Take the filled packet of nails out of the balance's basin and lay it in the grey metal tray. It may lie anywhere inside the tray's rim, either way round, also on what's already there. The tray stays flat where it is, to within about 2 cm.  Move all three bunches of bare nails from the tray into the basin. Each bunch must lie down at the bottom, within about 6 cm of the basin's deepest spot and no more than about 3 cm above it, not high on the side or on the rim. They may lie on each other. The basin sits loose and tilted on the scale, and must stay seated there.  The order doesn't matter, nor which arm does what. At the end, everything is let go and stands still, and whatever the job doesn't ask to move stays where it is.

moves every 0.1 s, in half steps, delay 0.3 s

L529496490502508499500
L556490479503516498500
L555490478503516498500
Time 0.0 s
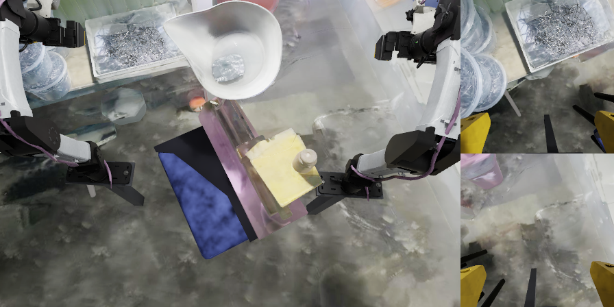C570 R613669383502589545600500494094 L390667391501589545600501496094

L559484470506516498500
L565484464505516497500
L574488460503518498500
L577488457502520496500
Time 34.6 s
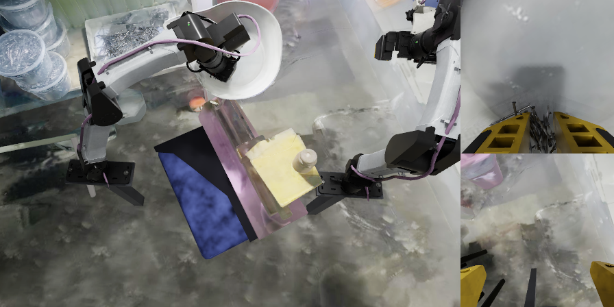C570 R613669383502589545600500494094 L497688383519591538583505445020

L503464505508504490490
L504464507508504490490
L503464505509504492490
L503464505509504492490
L503464505509504492540
L503464505509504492540
L503464505509504492532
L503464505509504492500
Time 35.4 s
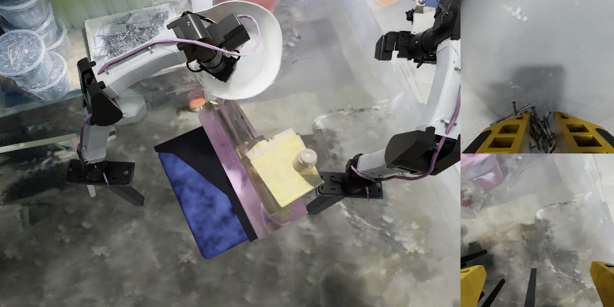C570 R613669383502589545600500494094 L497688383520591538583505445024

L503464505509502492500
L501466504509502492500
L499466503507500493500
L497468502507500493500
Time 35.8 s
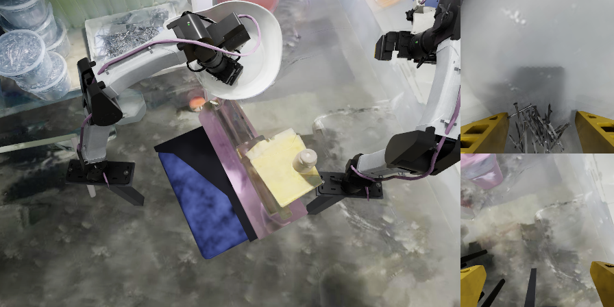C570 R613669383502589545600500494094 L498688383520590538583505444060

L489438488509498489500
L483410475514494486500
L462376461518490480500
L439356449522484478500
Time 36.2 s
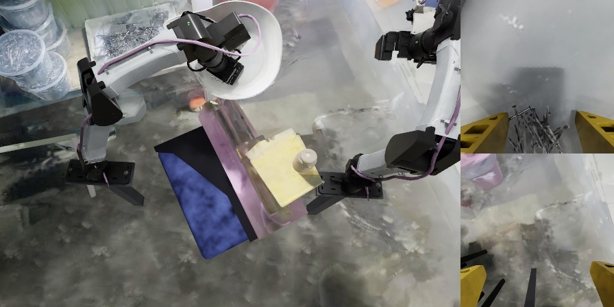C570 R613669383502589545600500494094 L498687384521590539582505444060

L415374453518480480500
L403404467515474487500
L396438478512472492500
L422472488507478500500
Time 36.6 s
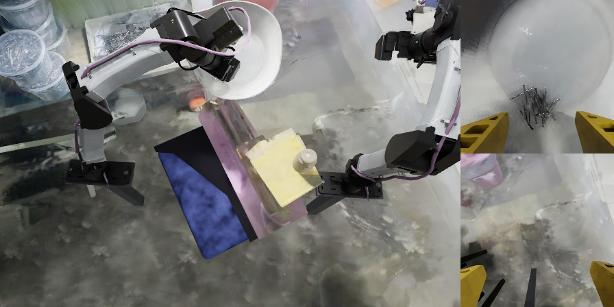C570 R613669383502589545600500494094 L494674379527585545584502446060

L421492493504478502500
L414498498503476501500
L399500501502472499500
L416486504504476495500
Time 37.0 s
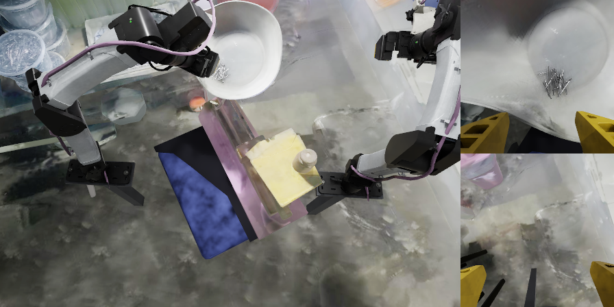C570 R613669383502589545600500494094 L482663375527581553589500454060

L421492512504474495500
L420508518502472496500
L410526524499468498500
L431516520501474497500
